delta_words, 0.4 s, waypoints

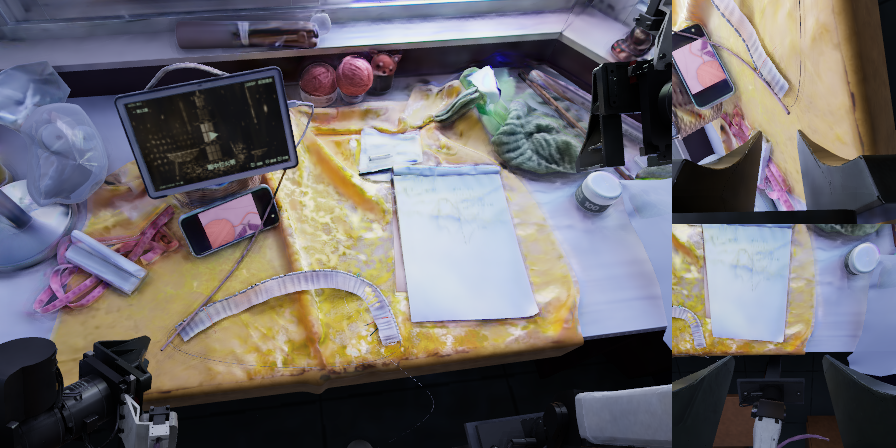R 335 400 319, -7 86 50, 99 2 12, 87. L -257 642 149, 51 66 55, -18 71 -68, 34. Camera 711, 2 87 49, 100 -2 0

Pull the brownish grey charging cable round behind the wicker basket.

L right 5 up 2 near 1 cw 1 tipright 1 close 1
